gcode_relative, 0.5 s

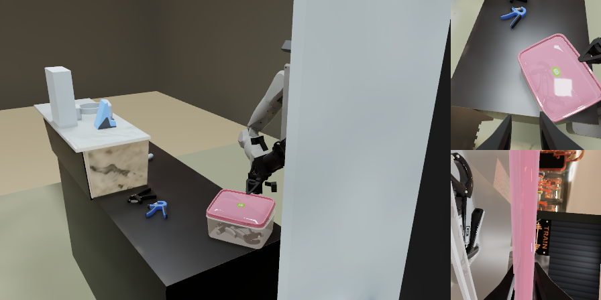R 440 68 155, 82 53 -20, 17 11 98, 17. L 581 299 376, 13 -75 -64, -99 -17 0, 26. Base. Head 0 55. Camera 1363 1347 937, -50 -80 -34, -85 53 0

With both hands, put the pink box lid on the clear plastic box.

T1 G91 G1 X-8.4 Y-4.1 Z-21.8 A3.0 B-5.0 C0.1 S0.0
T2 G91 G1 X0.0 Y0.0 Z0.0 A0.0 B0.0 C0.0 S26.1
